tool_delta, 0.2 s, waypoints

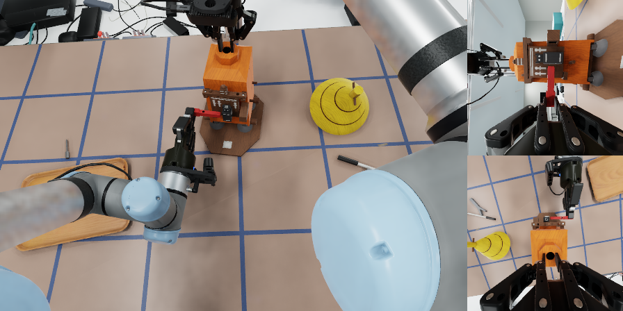R -43 508 512, 1 100 1, -99 0 16, 25. L -145 649 422, 14 0 99, 0 100 0, 20. Camera 798, -5 91 42, 100 5 0

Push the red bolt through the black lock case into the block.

R501501507500501500499 L500500500500500500481
